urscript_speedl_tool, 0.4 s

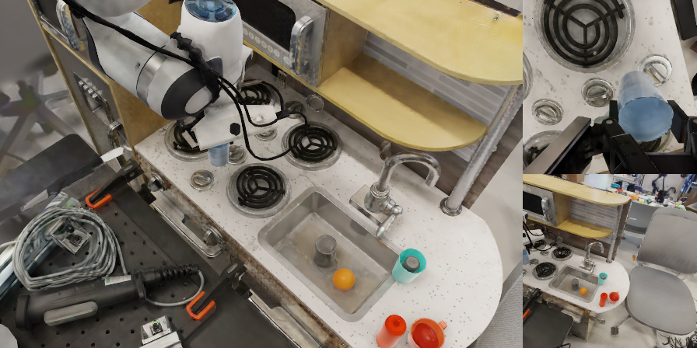R -85 733 593, -6 99 11, -93 -1 -38, 49. Camera 856, 0 82 58, 100 0 0

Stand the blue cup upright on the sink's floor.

speedl(in_tool([0.129, -0.047, -0.014, 0.00, 0.00, 0.00]), a=5)
rq_move(232)
